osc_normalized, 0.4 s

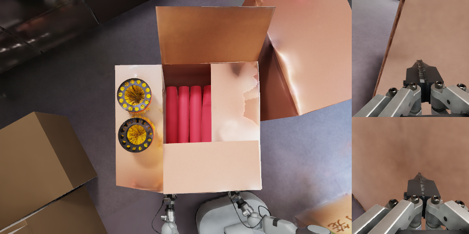R 305 11 389, 87 31 -38, 43 -84 31, 0. L 391 381 390, 89 -27 -37, -11 -91 40, 0. Camera 723 268 1794, 8 -2 -100, -24 -97 0

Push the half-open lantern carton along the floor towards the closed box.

[0.089, 0.249, -0.008, 0.009, 0.004, -0.082, 1.00, 0.037, -0.019, -0.018, 0.001, -0.025, 0.018, 1.00]
